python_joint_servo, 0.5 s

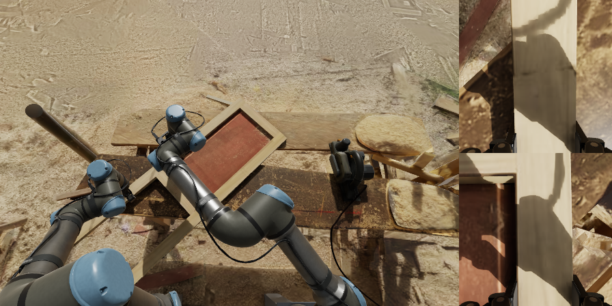R joints -48 -155 -33 -81 99 -93, 721 210 33, -9 16 -98, 72 69 5, 51. L joints -64 -108 -117 -44 92 -108, 515 424 25, -1 7 -100, 72 69 4, 51. Camera 224 -39 1081, 43 0 -90, -1 -100 0
right.servo_j([-0.845, -2.698, -0.569, -1.414, 1.727, -1.615])
right.gripper.move(0.051)
left.servo_j([-1.115, -1.884, -2.037, -0.773, 1.607, -1.879])
left.gripper.move(0.051)

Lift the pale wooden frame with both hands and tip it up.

right.servo_j([-0.848, -2.626, -0.679, -1.332, 1.726, -1.601])
right.gripper.move(0.010)
left.servo_j([-1.128, -1.843, -2.054, -0.749, 1.620, -1.880])
left.gripper.move(0.011)
